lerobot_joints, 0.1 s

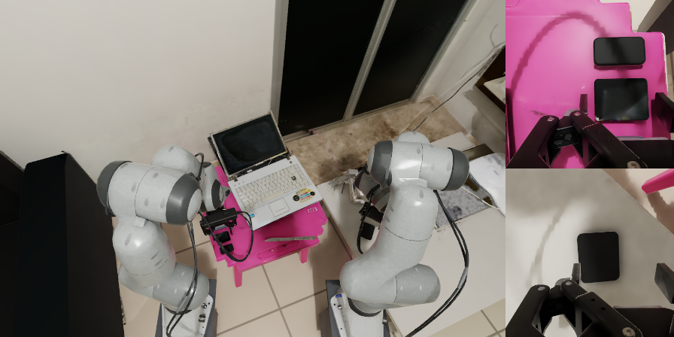R joints -2 29 -14 -147 44 161 -29, 335 -443 92, -12 15 -98, 49 87 8, 77. L joints -17 6 1 -160 -25 142 -12, 244 194 181, -42 -14 -90, -34 94 1, 68. Camera -190 40 1388, 53 3 -85, 1 -100 -2
{"right_j1.pos": -2.4, "right_j2.pos": 28.9, "right_j3.pos": -14.3, "right_j4.pos": -147.0, "right_j5.pos": 43.8, "right_j6.pos": 160.7, "right_j7.pos": -29.0, "right_grip.pos": 88, "left_j1.pos": -17.2, "left_j2.pos": 6.0, "left_j3.pos": 1.0, "left_j4.pos": -160.1, "left_j5.pos": -25.1, "left_j6.pos": 141.5, "left_j7.pos": -12.0, "left_grip.pos": 78}

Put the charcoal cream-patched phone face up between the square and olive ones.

{"right_j1.pos": -7.5, "right_j2.pos": 30.8, "right_j3.pos": -6.6, "right_j4.pos": -148.4, "right_j5.pos": 51.6, "right_j6.pos": 171.8, "right_j7.pos": -37.3, "right_grip.pos": 93, "left_j1.pos": -17.2, "left_j2.pos": 4.7, "left_j3.pos": 1.1, "left_j4.pos": -160.3, "left_j5.pos": -24.8, "left_j6.pos": 140.5, "left_j7.pos": -12.8, "left_grip.pos": 78}
